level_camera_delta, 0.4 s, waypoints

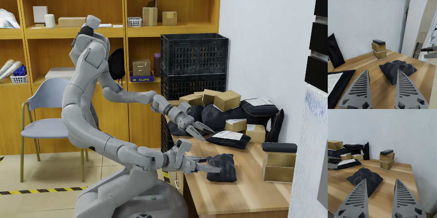R 204 755 1362, 84 33 44, 47 -1 -88, 91. L 222 754 1665, 76 34 -56, -59 0 -80, 91. Base. Camera 883, 0 34 94, 100 0 0

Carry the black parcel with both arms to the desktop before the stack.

R490492499500500501529 L492489505500499501529 B500500500
